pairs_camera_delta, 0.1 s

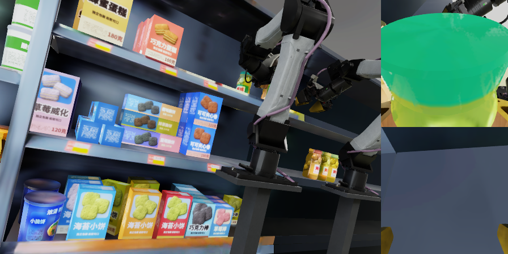R 511 -91 1029, -51 48 72, 86 23 46, 94. L 337 -162 904, 77 43 47, 48 10 -87, 62. Camera 91, 23 -97 1

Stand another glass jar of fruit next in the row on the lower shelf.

R: position x=+0 y=+0 z=+0 | L: position x=+1 y=+3 z=+0 rotation rx=-0.4 ry=-0.6 rz=+0.0 grip=-17
